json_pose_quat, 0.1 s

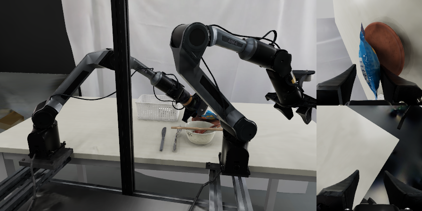R 94 -496 161, 25 -52 -82, -83 -55 10, 48. L 363 -214 72, 65 -50 -56, -36 45 -82, 43. Camera -616 -167 413, 94 14 -31, 15 -99 0
{"right": {"position": [0.094, -0.496, 0.161], "rotation": [0.183, 0.848, -0.437, 0.239], "gripper": 0.048}, "left": {"position": [0.363, -0.214, 0.072], "rotation": [0.234, -0.335, 0.818, -0.404], "gripper": 0.043}}

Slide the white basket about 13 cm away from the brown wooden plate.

{"right": {"position": [0.093, -0.496, 0.161], "rotation": [0.182, 0.848, -0.437, 0.238], "gripper": 0.049}, "left": {"position": [0.354, -0.186, 0.106], "rotation": [0.226, -0.392, 0.789, -0.415], "gripper": 0.044}}
